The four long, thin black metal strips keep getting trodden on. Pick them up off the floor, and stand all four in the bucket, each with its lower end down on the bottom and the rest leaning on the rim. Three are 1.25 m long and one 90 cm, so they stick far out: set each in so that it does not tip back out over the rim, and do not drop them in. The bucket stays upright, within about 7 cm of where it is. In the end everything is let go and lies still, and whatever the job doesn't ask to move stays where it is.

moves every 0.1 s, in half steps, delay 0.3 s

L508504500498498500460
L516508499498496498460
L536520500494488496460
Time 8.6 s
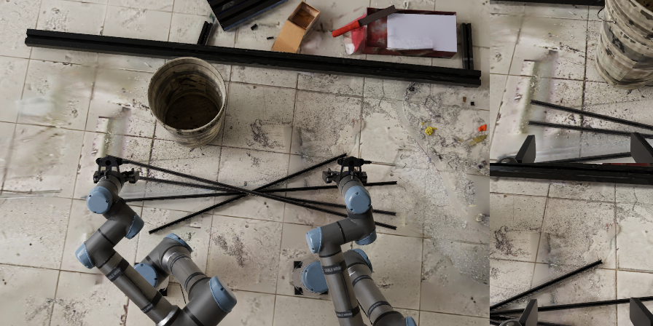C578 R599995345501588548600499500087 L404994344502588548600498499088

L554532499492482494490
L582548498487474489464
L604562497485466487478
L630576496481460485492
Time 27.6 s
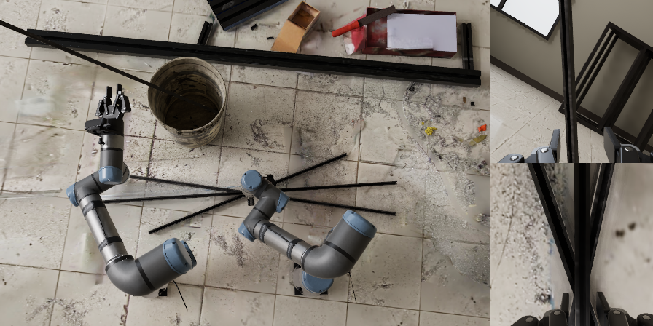C578 R519999338500600500508500400015 L402957410499500600586448501044

R502500500500500500485
R500490502
R500480502
R502452506502500500490
R504426510506500500490
R515392521512500501490
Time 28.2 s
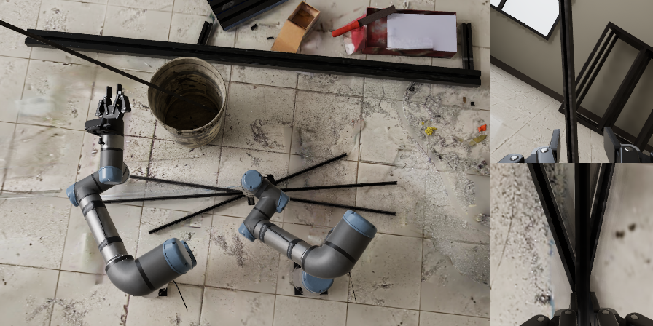C578 R520999338501600500508500400015 L402957410499500600586449501044

R527364529520502499490
R544338542530502497490
R560320553538502498490
R569308559544502496490
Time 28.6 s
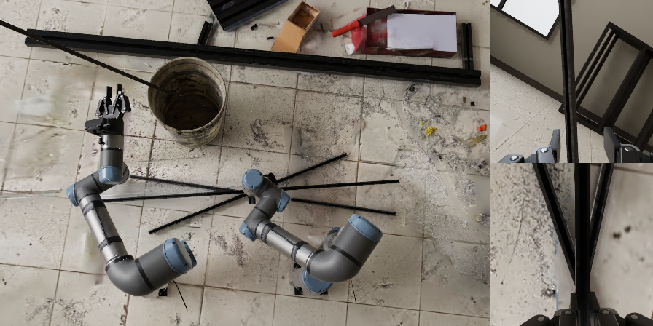C578 R521999339501600503508503400015 L401957410499500600586449501044

R577302562548502496490
R579298562548502496490
R581294562550502496490
R583292560550504496490
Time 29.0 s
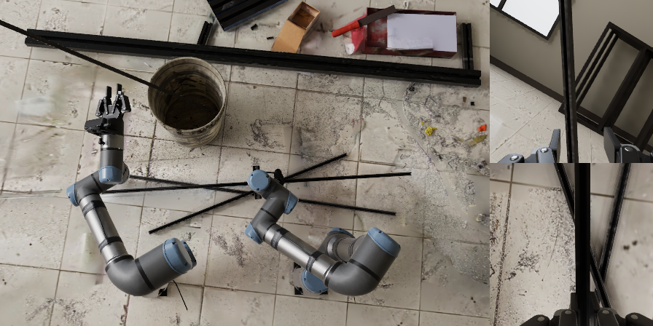C578 R528999346502598519507519402015 L401957410499500600586449501044

R583292558550504496490
R585292556550504496490
R585290556550504496490
R585292558552502497490
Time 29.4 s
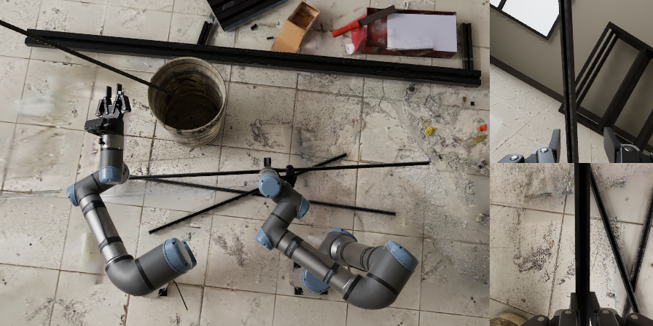C578 R538999353504592539506538408015 L401957410499500600586449501044

R585292562552500499490
R583296572552498499490
R582298582552496499490
R581304596552494497490
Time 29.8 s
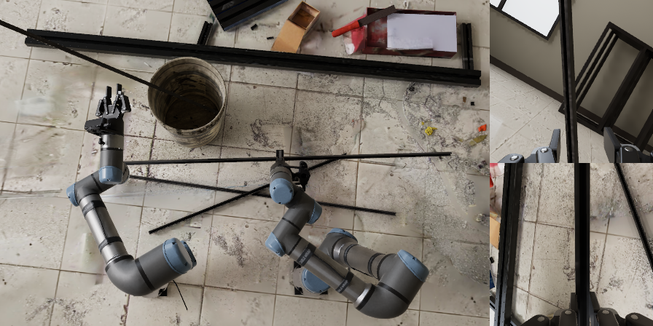C578 R548999361506582557506557418015 L401957410499500600586449501044

R581310606552492495490
R582320620555490491490
R584328628555488489490
R585338638557486483490
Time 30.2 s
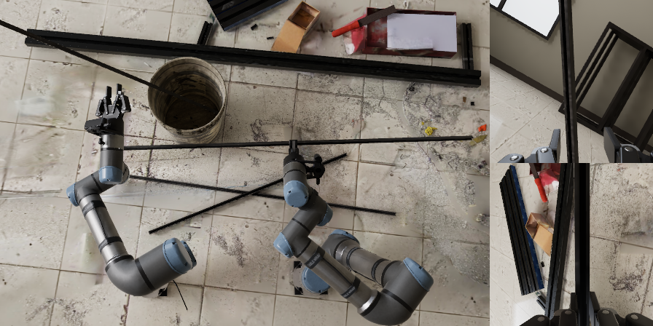C578 R558984371505567574508573432015 L401957410499500600586449501044

R585346644557486481490
R587354648559486477490
R587358650559488475490
R583366644559488475490
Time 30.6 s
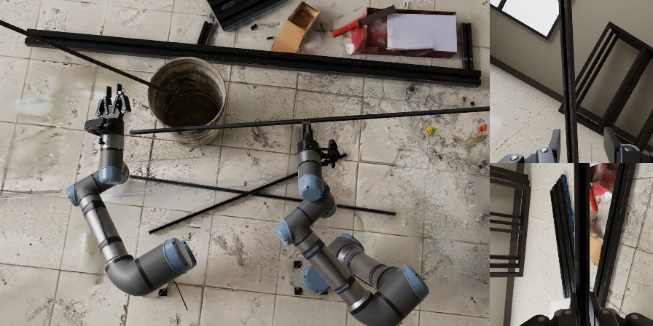C578 R567964387503549587516586451015 L401957410499500600586449501044

R579372638557490475490
R570388620553490477490
R563400605547492478490
R550420585539492482490
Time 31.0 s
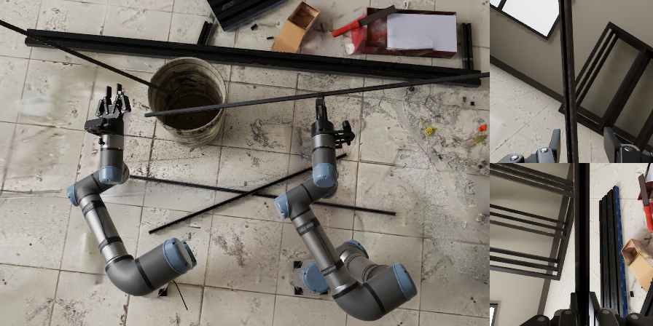C578 R577947405502526596527593474015 L401957410499500600586449501044

R541436568533494486490
R528454549523496489490
R520466537516496493490
R513476525512498495490
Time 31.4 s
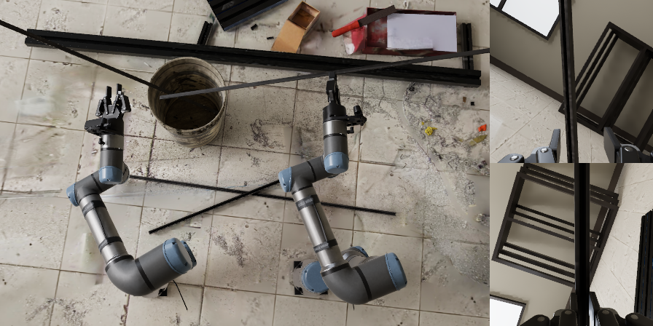C578 R584936417500508600535593493015 L401957410499500600586449501044

R507484516508498496490
R504490508
R502494504
R500496502
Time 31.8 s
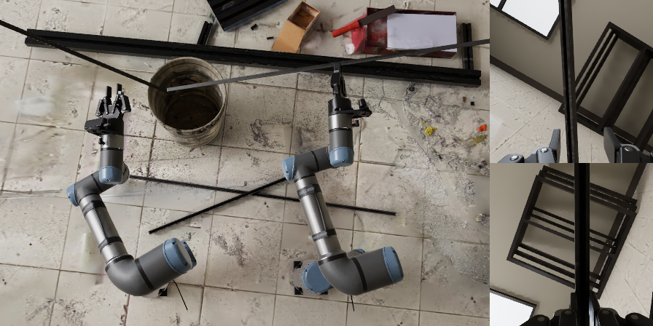C578 R587932421499501600538592499015 L401957410499500600586449501044

R500496502
hold
hold
hold
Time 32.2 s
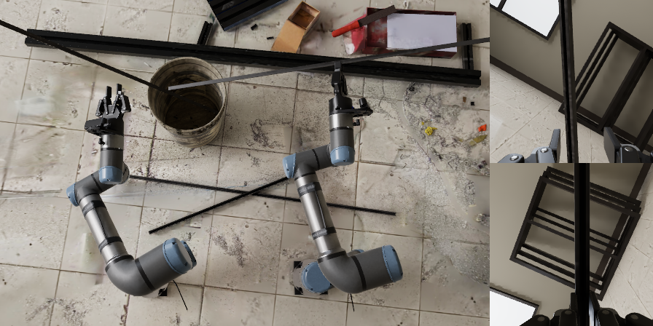C578 R587932422498500600539592501015 L401957410499500600586449501044

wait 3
R492496500500500498490
R486490499500500494490
R466478498499500484490
R448466497499502476490
R420452496500502466490
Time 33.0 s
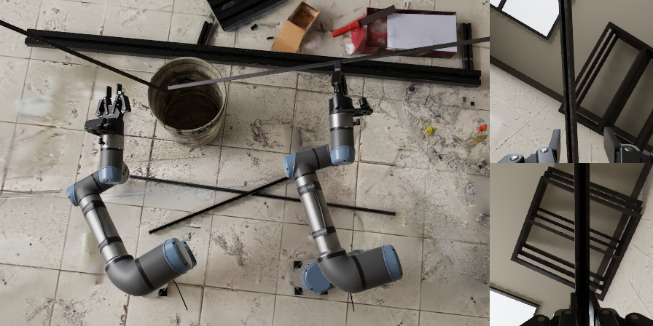C578 R587931422498500600539592501015 L401957410499500600586449501044

R396442493502502458490
R374446494502500454490
R358452493502500452490
R348472495500500454490
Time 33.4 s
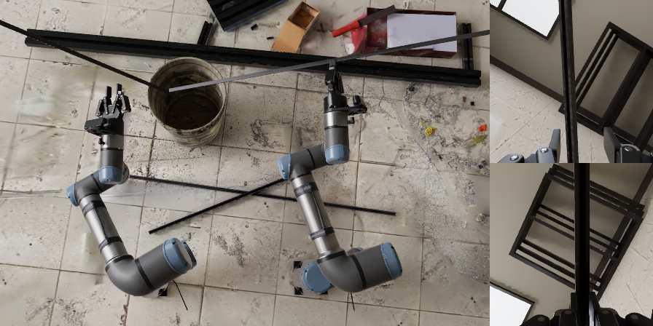C578 R579927422499500600549587500015 L401957410499500600586449501044

R342492496500500454490
R342516496500500458490
R344536496500500460490
R352560495500500464490
